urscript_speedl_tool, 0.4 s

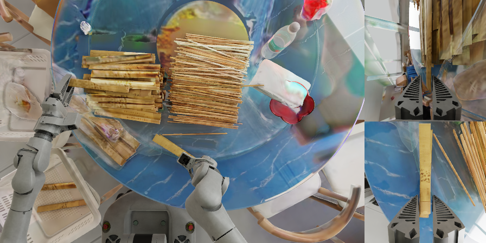R 80 957 -118, 1 100 0, 53 0 85, 44. L -436 913 218, 12 44 89, -5 90 -44, 35. Camera 1007, 1 100 6, 100 -1 0

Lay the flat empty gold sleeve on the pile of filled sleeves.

speedl(in_tool([0.000, -0.001, -0.001, 0.00, 0.00, 0.00]), a=5) # right
rq_move(179) # right
speedl(in_tool([0.000, 0.000, 0.000, 0.00, 0.01, 0.00]), a=5) # left
rq_move(196) # left
